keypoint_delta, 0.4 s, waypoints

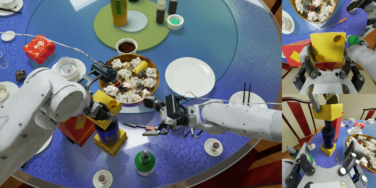R 2 675 321, -100 0 0, 0 0 100, 115. L -123 608 317, 23 91 34, 81 1 -58, 96. Camera 900, 0 85 52, 100 0 0

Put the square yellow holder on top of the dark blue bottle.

R500500500501501495499501504 L505504507457506512522506464
